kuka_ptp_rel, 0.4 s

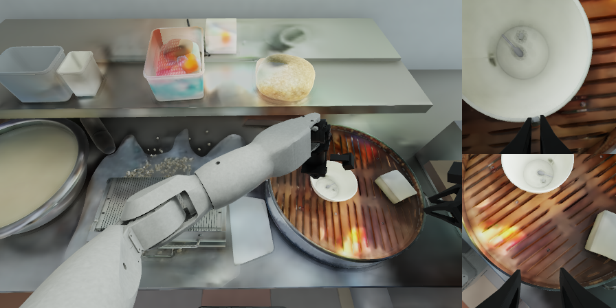R joints -24 -108 59 122 -65 -19 20, 379 -437 314, 36 36 -86, 70 -71 -1, 35. L joints 47 6 -67 -75 -25 41 77, 527 -212 203, -8 -29 -95, -96 28 0, 8. Torso joints -135. Base. Camera 161 59 849, 57 0 -82, 1 -100 0

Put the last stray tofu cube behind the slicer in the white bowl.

R: GRIP(35.5)
L: PTP_REL {A1 -1.71, A2 -5.25, A3 1.34, A4 5.82, A5 -1.50, A6 -3.35, A7 -1.99}
L: GRIP(6.8)
